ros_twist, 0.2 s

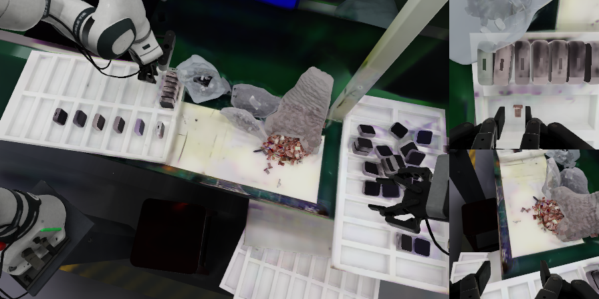R 550 -315 204, -11 63 -77, 98 18 0, 66. L 554 426 43, 0 0 -100, -90 -44 0, 30. Camera 245 -95 853, 27 20 -94, 58 -81 0

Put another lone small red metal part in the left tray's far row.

right_twist: {linear: {x: 0.000, y: 0.000, z: 0.000}, angular: {x: 0.00, y: 0.00, z: 0.00}}
right_gripper: {position: 0.066}
left_twist: {linear: {x: -0.005, y: -0.041, z: 0.206}, angular: {x: 0.00, y: 0.02, z: -0.07}}
left_gripper: {position: 0.030}
